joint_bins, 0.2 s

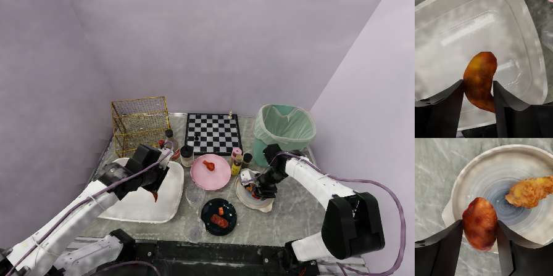R joints 13 89 61 -64 -25 -87, 233 -211 76, -13 40 -91, 98 19 -6, 43. L joints -29 61 57 -55 -10 2, 221 219 168, 54 -10 -84, -42 -89 -16, 37. Camera -75 20 809, 63 1 -77, 4 -100 3

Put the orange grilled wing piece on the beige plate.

124 130 121 136 128 126 114 128 128 128 128 128 128 98
